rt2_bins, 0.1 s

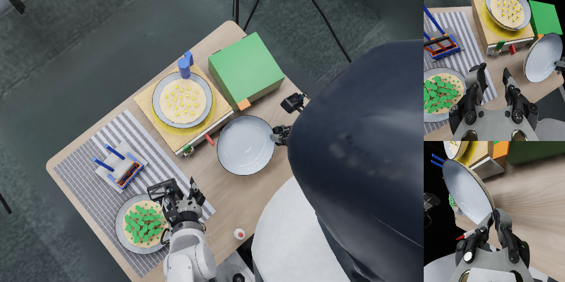R 229 -147 110, 58 49 -65, -2 -79 -61, 4. L 283 139 164, 66 -42 -62, -34 -90 25, 33. Camera 176 135 1134, 15 -13 -98, -65 -76 0

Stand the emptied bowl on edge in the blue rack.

0 131 137 130 127 118 129 255 123 123 131 125 130 122 188
